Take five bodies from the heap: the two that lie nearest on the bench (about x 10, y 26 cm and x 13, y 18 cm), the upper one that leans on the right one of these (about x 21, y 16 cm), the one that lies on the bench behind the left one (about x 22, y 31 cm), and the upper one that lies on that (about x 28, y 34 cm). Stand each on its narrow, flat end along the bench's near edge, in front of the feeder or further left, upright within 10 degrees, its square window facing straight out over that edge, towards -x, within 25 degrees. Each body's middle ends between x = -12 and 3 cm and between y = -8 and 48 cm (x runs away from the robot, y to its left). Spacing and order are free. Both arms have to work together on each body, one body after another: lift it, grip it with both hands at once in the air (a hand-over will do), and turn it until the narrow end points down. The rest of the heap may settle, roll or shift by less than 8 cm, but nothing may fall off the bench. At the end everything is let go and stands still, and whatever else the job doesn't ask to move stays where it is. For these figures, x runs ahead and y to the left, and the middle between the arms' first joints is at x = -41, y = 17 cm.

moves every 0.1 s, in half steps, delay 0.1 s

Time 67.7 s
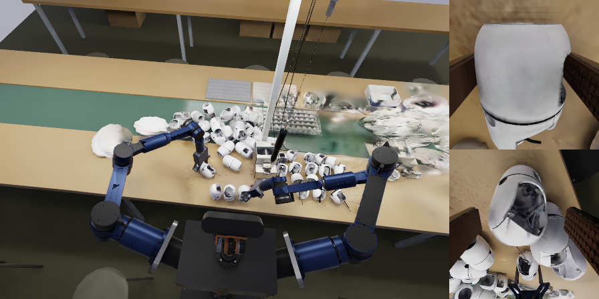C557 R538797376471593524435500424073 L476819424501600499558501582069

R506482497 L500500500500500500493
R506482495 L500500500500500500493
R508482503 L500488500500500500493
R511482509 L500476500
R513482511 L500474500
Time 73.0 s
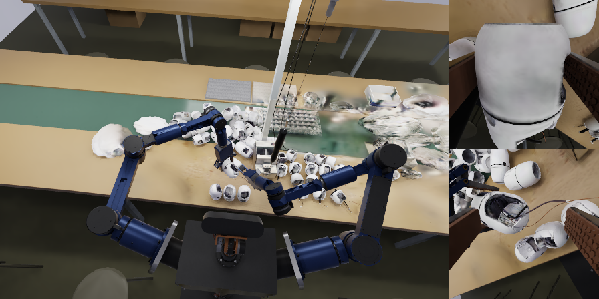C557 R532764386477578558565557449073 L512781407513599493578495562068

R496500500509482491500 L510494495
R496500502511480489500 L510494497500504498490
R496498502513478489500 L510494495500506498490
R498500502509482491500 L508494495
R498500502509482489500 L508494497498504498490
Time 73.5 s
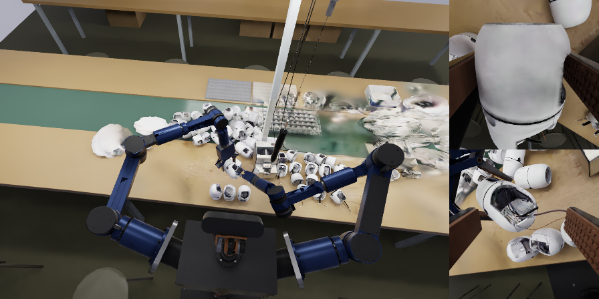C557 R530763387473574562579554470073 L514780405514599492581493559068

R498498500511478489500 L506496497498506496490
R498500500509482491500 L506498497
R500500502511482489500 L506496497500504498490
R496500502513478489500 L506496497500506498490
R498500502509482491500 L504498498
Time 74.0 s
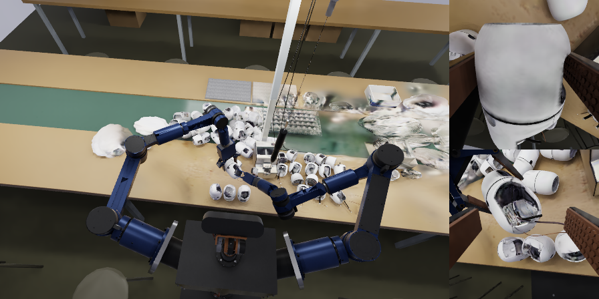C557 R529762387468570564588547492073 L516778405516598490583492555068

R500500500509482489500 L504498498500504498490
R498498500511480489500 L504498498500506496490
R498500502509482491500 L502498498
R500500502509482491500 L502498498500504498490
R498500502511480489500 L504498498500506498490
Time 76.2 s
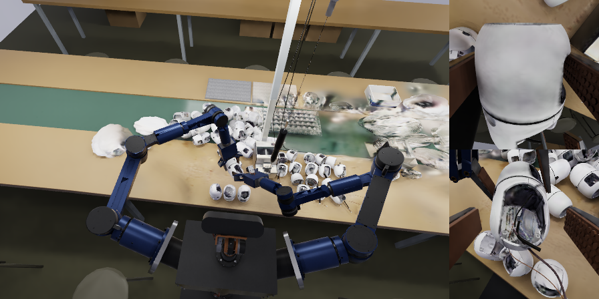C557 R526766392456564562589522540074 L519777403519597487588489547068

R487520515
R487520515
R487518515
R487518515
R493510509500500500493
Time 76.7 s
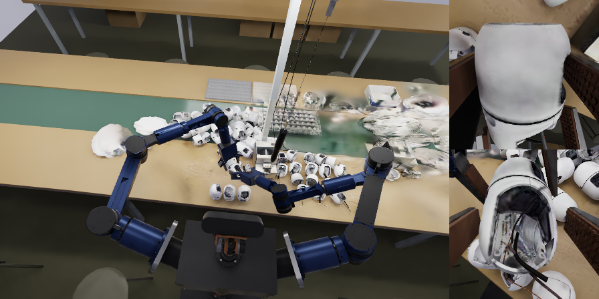C557 R522770397456564562589522540074 L519777403519597487588489547068

R498502500500500500493
R500500500500500500487
R500500500500500500487
R500500500500500500493
R500500500500500500493
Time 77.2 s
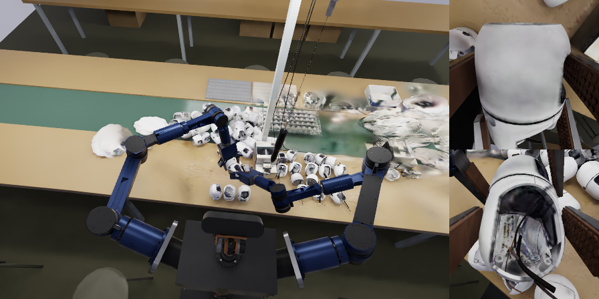C557 R521771397455564562588523541068 L519777403519597487588489547068

R500500500500500500493
hold
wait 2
L500502500500500500514
L500500500500500500508
L500500500500500500506
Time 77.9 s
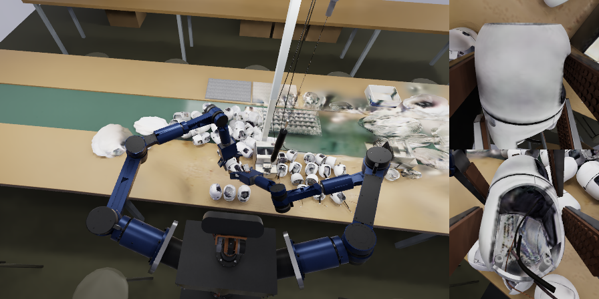C557 R521771397455564562588523541068 L519777403519597487588489547070

hold
hold
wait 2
R506510495 L495490507
R509520491 L491480511
R511524489 L491478513
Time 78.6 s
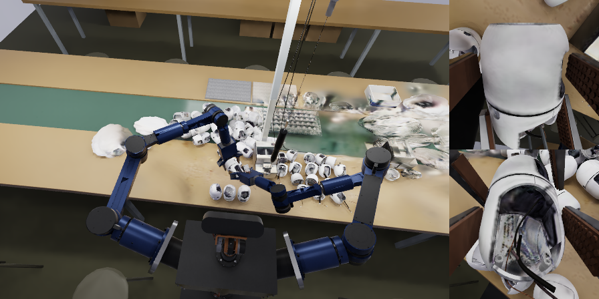C557 R522773397455564562588522541068 L518775404519597487588489547074

R513522487496504504490 L494488519500496500500
R517518486495508507490 L496496522500494500500
R521514488491516509490 L500508518500482502500
R523512488487522513490 L506518516498470504500
R521508488487524515490 L505520514499466506500
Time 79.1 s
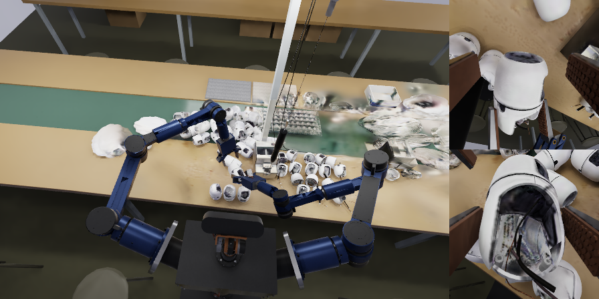C557 R526777393457565562590530531068 L517773409519598489582490556074

R523506490485524516490 L505522512499464506500
R523506488485522514490 L507522509498464504500
R525506489485524514490 L507522509498464504500
R523504488485524516490 L505522512498464504500
R523504490487524515490 L505522512498464502500
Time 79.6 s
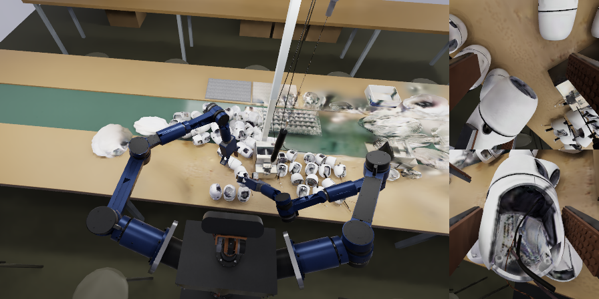C557 R533780390462568562589546504068 L519779412517598494558495581074

R523504490487524515490 L507522509500464502500
R523504490485524516490 L505522510500462502500
R525504489485524516490 L505522510498464502500
R525504489487524515490 L507522509498464502500
R523506490485524516490 L507524509500464500500
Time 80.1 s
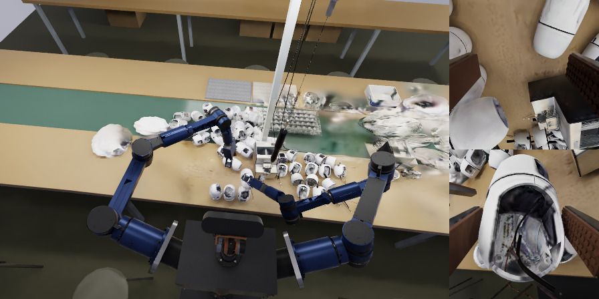C557 R539781387466571562579557477068 L521785415516599500524496597074

R523506488485524516490 L505524512500464500500
R525504489487524513490 L505522512498464500500
R525504489485524514490 L507522509500464500500
R523504490485524516490 L505520510500462500500
R523504490487524515490 L505518508500464498500
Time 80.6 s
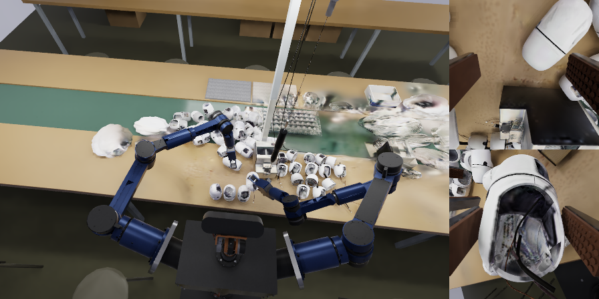C557 R546782384471575559562562452068 L522791419515599506487496599074

R525506489487524515490 L505516508500464498500
R525508489485524516490 L505516508500464498500
R523512492485524516490 L505516506500464496500
R521512492485524516490 L503514506500464496500
R519516490485524514490 L503512506500464496500
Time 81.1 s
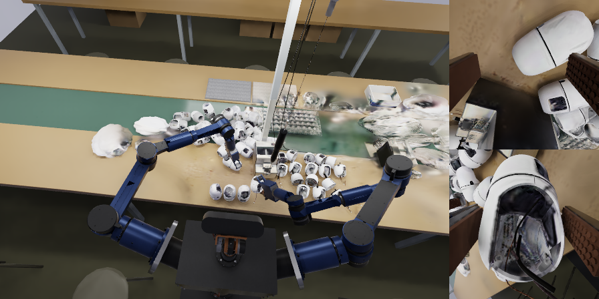C557 R552784381472578556538562432068 L523795421515598511452497588074

R517518492487526513490 L503510506500464496500
R513522493485526516490 L502510504500464496500
R509526493485524516490 L502508504499464494500
R508526495487524515490 L502508504499464494500
R505526493485524516490 L502508504499464494500
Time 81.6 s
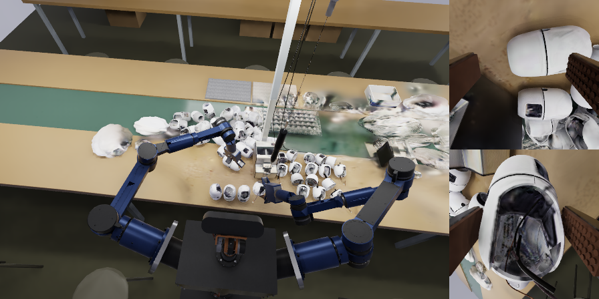C557 R555790379473582551511555417068 L524798422515598516424501565074

R504526496485524516490 L500506504499464492500
R500524498485524516490 L500506502499466492500
R500522498485524514490 L500506504501466492500
R500518500485524514490 L502506504501464492500
R500516498485524516490 L500504502499464492500
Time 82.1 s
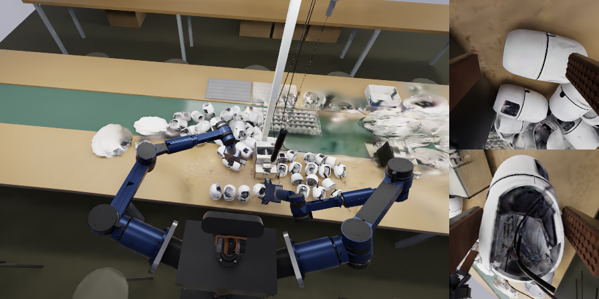C557 R556796379473584547483543412068 L525800423516596522406508534074

R500516498487524515490 L500504500499466492500
R500514500487524515490 L502504502499466490500
R500514498485524516490 L502504502499464490500
R500512500485524516490 L500504502499464490500
R500510500485524516490 L500504502499466488500
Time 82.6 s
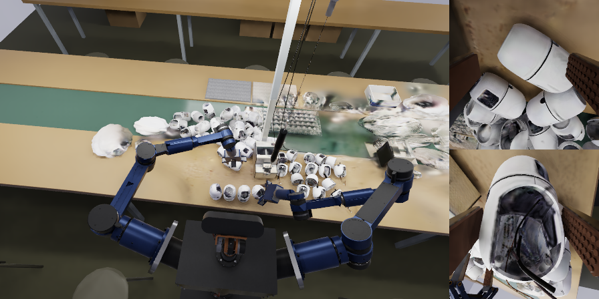C557 R555800378469586541457526413068 L525801424516595527401517499074

R502510500485524514490 L500504502499466488500
R502510500485524514490 L500504504499466488500
R500508500487524515490 L500504502499468488500
R500506500487524515490 L500504502499466488500
R502508500493514509490 L500504502499480492500
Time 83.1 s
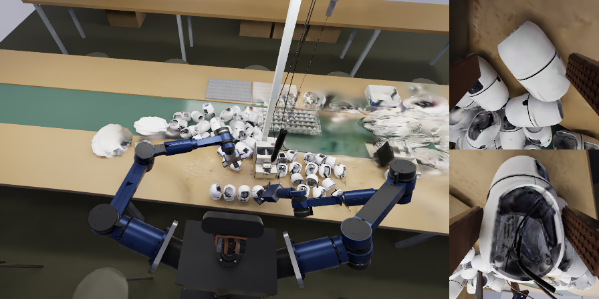C557 R555802377466587537436507424068 L526802425518593531410528466074

R502508500 L500502500500494498500
R500506498498502500490
R500506498 L500500500500498498500
R500504500498502502490 L500500502
R500504500 L500502502500496498500
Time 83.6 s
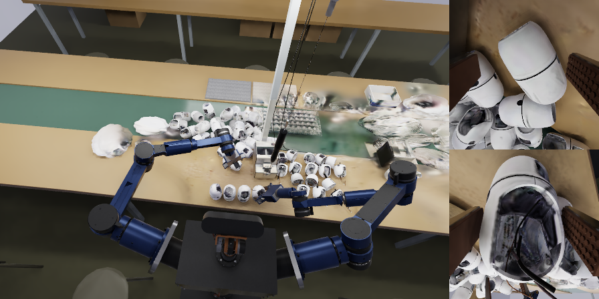C557 R556804378465587536432503427068 L526802425518593532414531460074

R500506500498504500490
R500506500 L500500500500496498500
R498504498
R500504500498502502490
R500504500 L500502500500496498500
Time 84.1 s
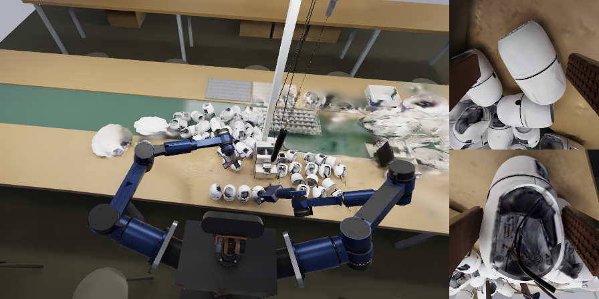C557 R555805377465587535430502428068 L526802425518593533415532458074

R500504500
R500506498500502502490 L500500500500496498500
R500506498
hold
hold
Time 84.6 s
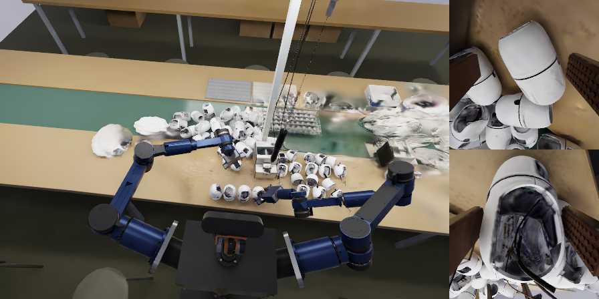C557 R556807377465587536430501429068 L526802425518593533416533456074

hold
hold
R500500500498502500514 L500510504495484494500
R500500500498502500508 L501520506493468491500
R500500500500500500507 L499522508495466490500
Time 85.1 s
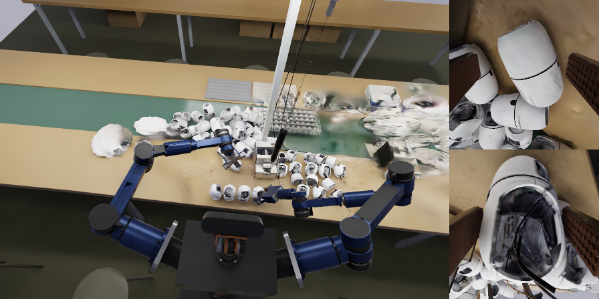C557 R556807377465587535429500430070 L526804426518593533422534447074

R500500500 L503520506495466488500
R502492498 L503520506493466489500
R506486495 L501520506493466489500
R505484493 L503522506495480494500
R507482493 L505526508498494500500
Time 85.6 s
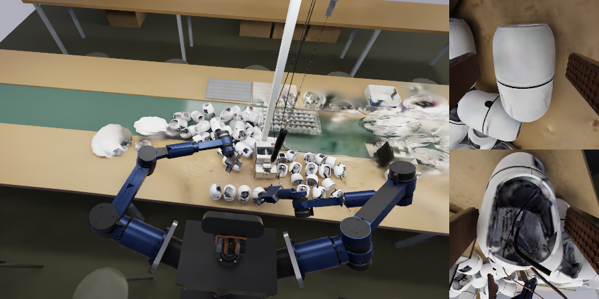C557 R556805376465587535429500430073 L526809427517593533447537424074

R507482493 L505526508
R507482493 L505526508500496498500
R507482493 L505526508
R508482495 L505526508500498498500
R506486497 L505522506
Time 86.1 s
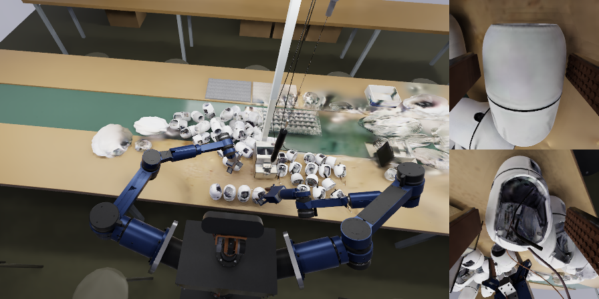C557 R558800374464587535429499430073 L527816430517593533450537422074

R506486495 L500512502500498500493
R505484493 L500502500500498500493
R506484495 L500500500500500500487
R508484495 L500500500500500500487
R508484495 L500500500500500500493
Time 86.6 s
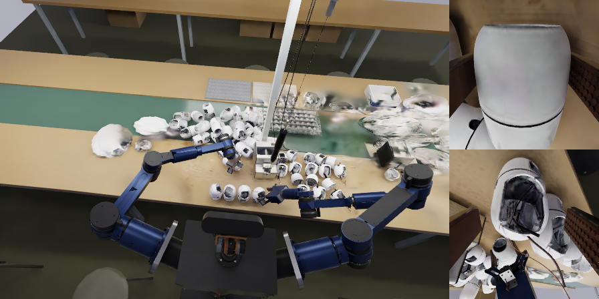C557 R559796373464587535429499430073 L528818430517593534451538422069

R508484495 L500500500500500500493
R498484502 L500488498500500500493
R491484511 L498476496
R487482511 L498474496
R487482511 L498472496
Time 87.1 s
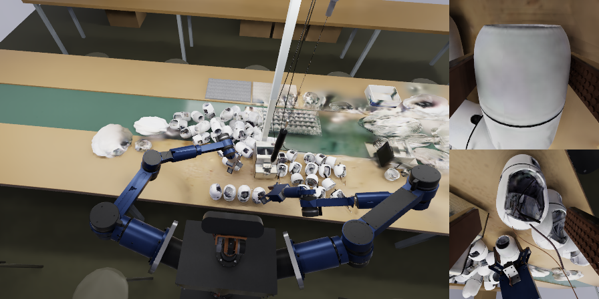C557 R559792373465587535429500430074 L527816430517593533450537421069

R487482513 L498472496
R487482513 L498472498
R487484511 L498472496
R491488509 L498480498
R493490507 L500486498
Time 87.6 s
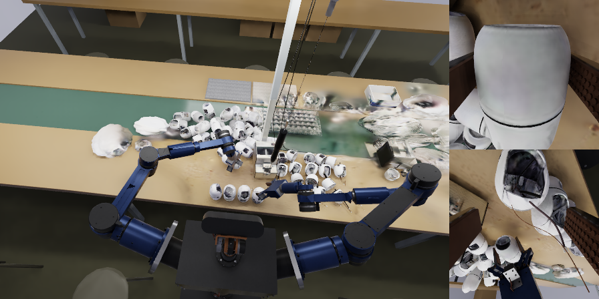C557 R556788377465587536429500430074 L526809429517593533451537421069

R494492505 L500486498
R496496502 L500492500
hold
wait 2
R502492502502494500500 L505494491
R504486504504490498500 L510488481500502500490
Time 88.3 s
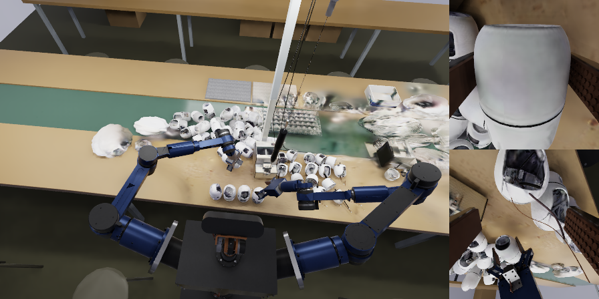C557 R555786377464587535430500429074 L526807428517593533451537421069

R505484508504490498500 L512486479
R505482506502490500500 L510486479500504502490
R507482505502490500500 L512484479
R505484508504490500500 L512486481500502500490
R505484508504490500500 L510486481502516502490
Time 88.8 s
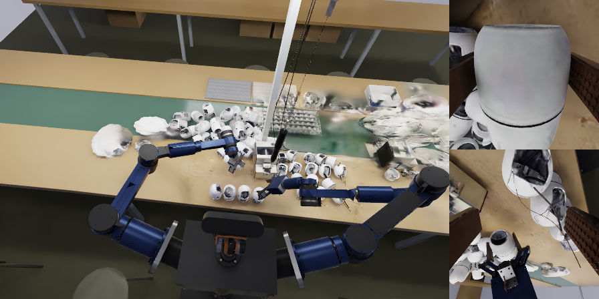C557 R556782378462586534438503422074 L529803423517593533449537423068

R505484506504488500500 L510486481504528504490
R505484506504486500500 L512486481506532503490
R505484506504486500500 L512486481506534503490
R505486506506488501500 L510486481506534501490
R505486506506486501500 L510486481506534501490
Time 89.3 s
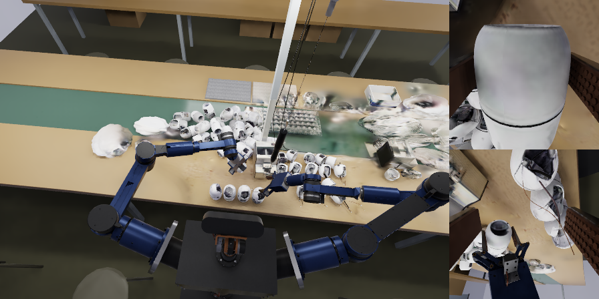C557 R557778380458585532449507414074 L533799417523592532428538442068

R507488505504486502500 L508486481506534503490
R504488504504488502500 L510486481506532503490
R504488504504486502500 L510486483508532501490
R502488504504486502500 L510486481508534501490
R503490506506488503500 L510486481508534501490
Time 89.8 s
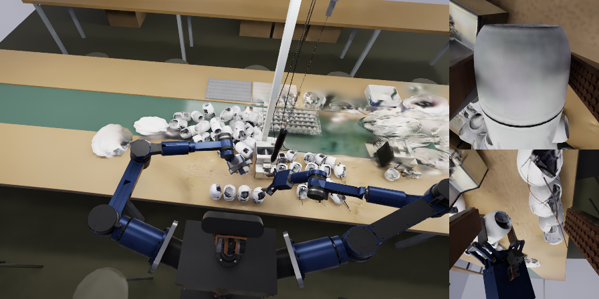C557 R558775380452583529462510408074 L536796411531591529413539471068

R502492504506486503500 L510486481508532499490
R504492504504486502500 L510486481510532499490
R502490504504488504500 L510486481510532501490
R502492504507488505500 L510486481510532501490
R504494502506486503500 L510486481510534499490
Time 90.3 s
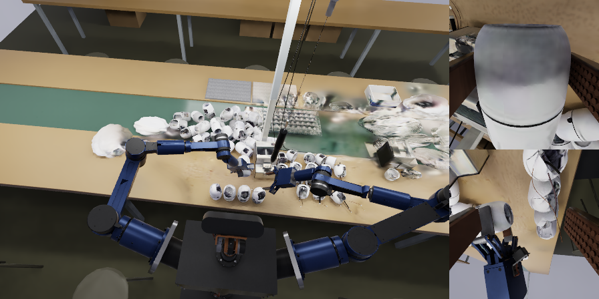C557 R558772381446580527475515404074 L539792406540588525408540505068

R502494502506486503500 L510488481510532499490
R502492504507488505500 L510488481512530499490
R502494502506488503500 L510486481512532499490
R502494502506488503500 L508488483512532497490
R502494502507488505500 L507490485512532497490
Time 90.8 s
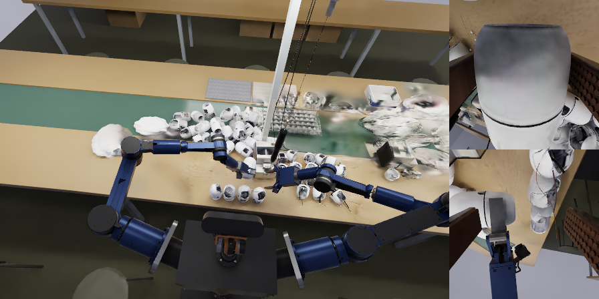C557 R559770381439576524488521403074 L542788400549585520416539539068

R502496504509488505500 L507490485514530499490
R502496502509488505500 L507490487514530497490
R502496502507488505500 L507492487514532497490
R502496502507488505500 L505494489514528497490
R500496502509488505500 L505494489514530497490
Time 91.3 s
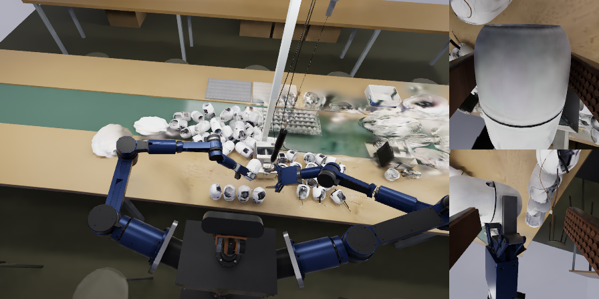C557 R559769381433571522499529404074 L545785396557581516434533568068

R500496502509490505500 L503494492514530497490
R502496502509490505500 L503494494514528497490
R502496502509488505500 L503494492514528497490
R502496502509488505500 L503496492516528496490
R500498502511490505500 L501498494516528496490
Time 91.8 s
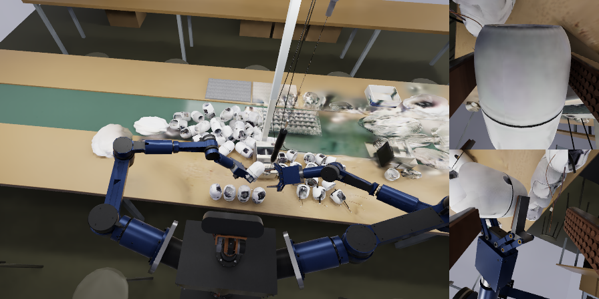C557 R559768382427565520509538408074 L546783394563577509458523588068

R500498502511490505500 L502498496516528496490
R502498500509490505500 L502496496516526494490
R502498500509490507500 L502496496516526494490
R500496502511490507500 L502498496516526496490
R500496502511492505500 L502498496516526496490
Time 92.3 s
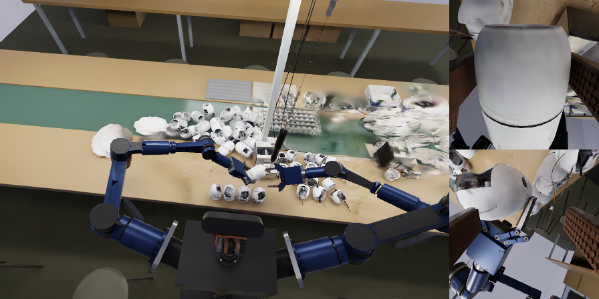C557 R559767382421559518516548414074 L547782391568573503486509599068

R500498500511490505500 L502498496518526494490
R502498502511490505500 L502498498518526494490
R502498502511492505500 L502500498518526496490
R500498500513492505500 L502498498518524494490
R500498502512492503500 L502498496518524494490
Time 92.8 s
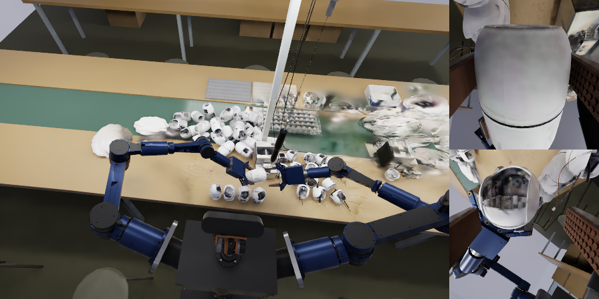C557 R560766383417553517521559422074 L548781390571570497513491599068

R500498502510492503500 L502500496518524494490
R502496502511492505500 L502498498518522494490
R502496500511492505500 L500498498518522496490
R500498502510494503500 L502498496518520496490
R500498502510494503500 L504496496516518494490
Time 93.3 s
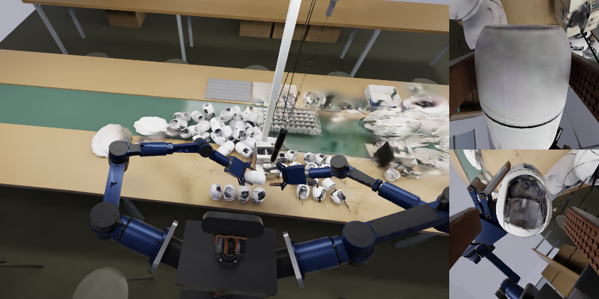C557 R560765383414548516525568431074 L548781389574567493534472590068

R500498500506496501500 L502498498508510497490
hold
hold
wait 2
R492506501507490493500
R482512502515480486500
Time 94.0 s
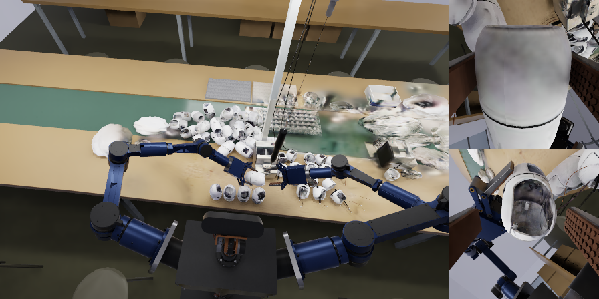C557 R560765383413547515527571435074 L548780389575566492539467586068

R476512502511486491500
R474514503504494496500
R476516500502494498500
R476514500504494498500
R476514502504496496500
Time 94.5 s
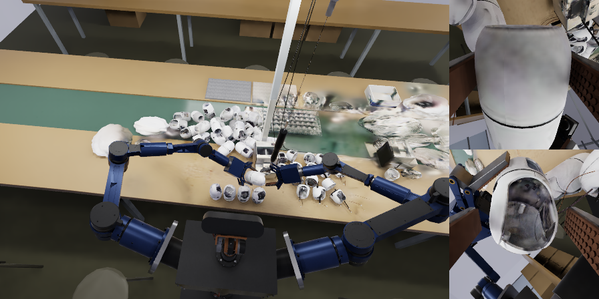C557 R554769383415552510538573444074 L548780389575566492539467586068

R476514500504496498500
R476516500504494498500
R480512500502496498500
R490504499500498498493
R498502500500498500493
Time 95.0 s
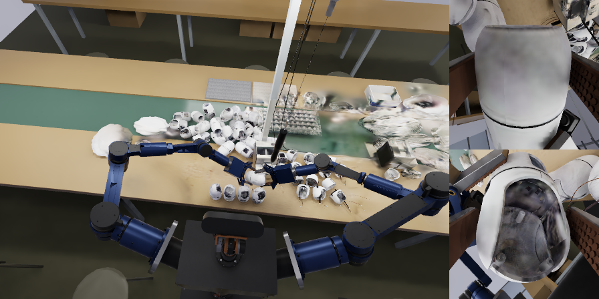C557 R548772384416554508542574447073 L548780389575566492539467586068

R500500500500500500487
R500500500500500500487
R500500500500500500493
R500500500500500500493
R500500500500500500493
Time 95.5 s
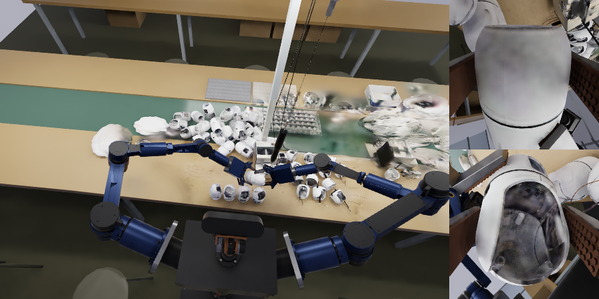C557 R548773384416554508543574448068 L548780389574566492539467586068

hold
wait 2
L500500500500500500514
L500500500500500500508
L500500500500500500506
hold
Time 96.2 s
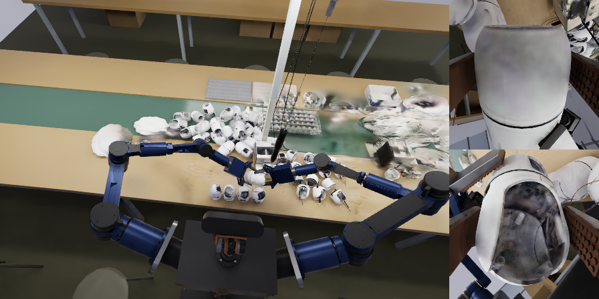C557 R548773384416554508543574448068 L548780389574566492539467586073

hold
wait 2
R508508499 L490492501
R518516498 L482484502
R522516498 L480482502
R522514498498502500490 L480482504
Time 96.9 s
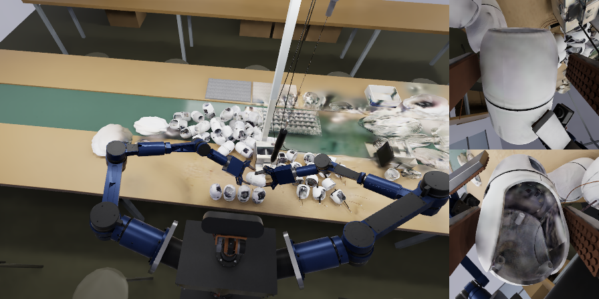C557 R550775384416554508543574448068 L546779389574566492539467586074

R524510496491506495490 L480482504
R525506493485510491490 L480484502
R525502493483512492490 L482484502
R525498493481514492490 L482484504
R525496493481514490490 L484486504
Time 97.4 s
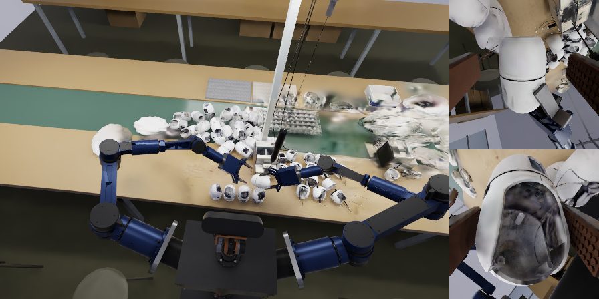C557 R557777382420560508541564435068 L541774390574566492538468587074

R525498491481514490490 L486488503
R525496493483516490490 L488488501
R527496493485518489490 L488490501
R525496493485516489490 L490490503
R525498491485518489490 L490492503
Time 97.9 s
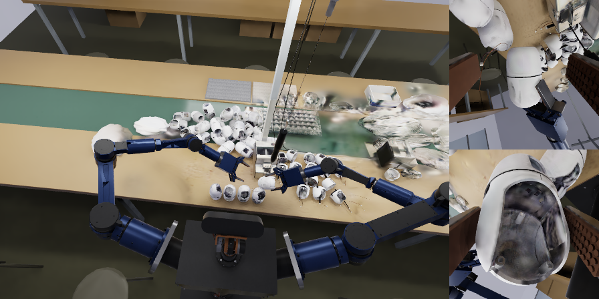C557 R564776380428569508535546419068 L537771390574566492538468587074

R525498491485518489490 L490492501
R525500493485518491490 L492492501
R523504494487520491490 L494494503
R523508492489520489490 L494494501
R521512492489520491490 L494494501
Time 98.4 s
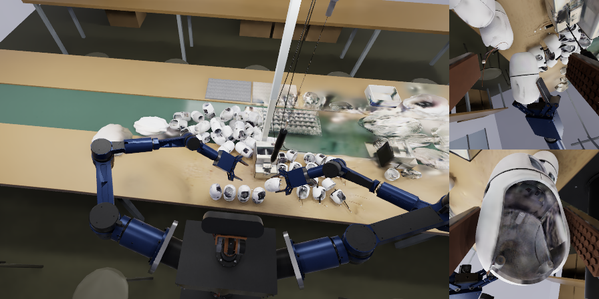C557 R571777377437577510523531408068 L535769391574566492538468587074

R518516494489520491490 L494494501
R514522495489522491490 L494496501
R510524495491522493490 L496496500
R506526495491520493490 L496496500
R504526496491522493490 L496496500
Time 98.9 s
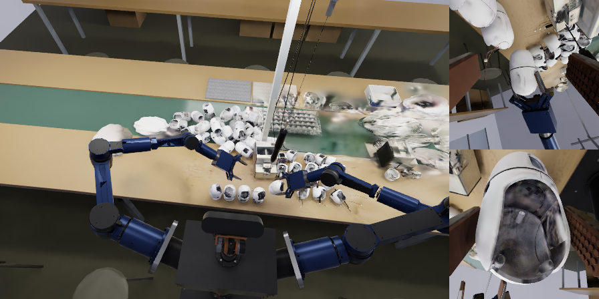C557 R575782376446583514504519402068 L534768391574566492538468587074

R500528496493524493490 L496496502
R498528496493522493490 L496498500
R498528496493520495490 L496498500
R498528496494522497490 L496496500
R500528496494524497490 L496496500
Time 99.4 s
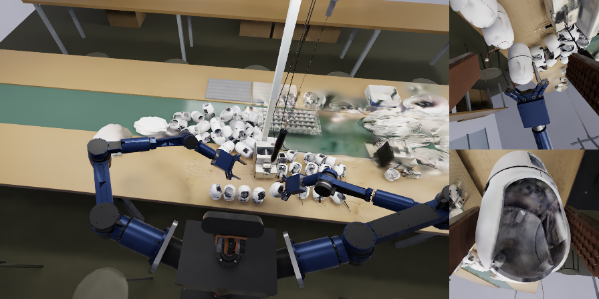C557 R576790376456587520482513403068 L533767391574566492538468587074

R500526496496522496490
R498524496496524496490 L498496500
R498524496496526498490 L496496500
R498520496498522500490 L496498500
R500518496498522500490 L498498500
